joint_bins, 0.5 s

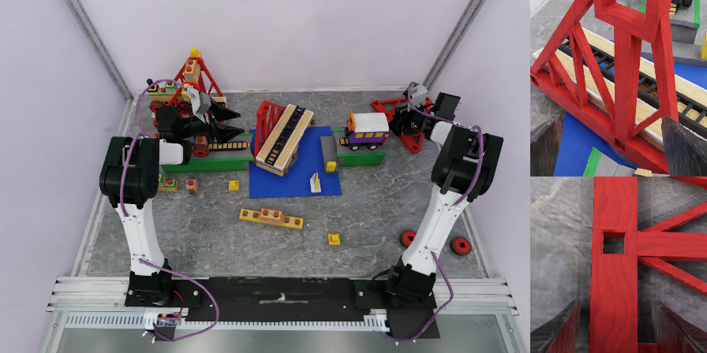R joints -21 136 93 3 -38 -28, 573 -424 22, 79 36 -50, 42 -91 1, 44. L joints -3 123 66 74 71 -15, 464 114 165, 25 -96 9, -97 -25 0, 60. Camera -110 4 850, 49 3 -87, 1 -100 -3

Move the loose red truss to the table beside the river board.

128 128 127 128 128 128 132 128 128 128 128 128 128 179
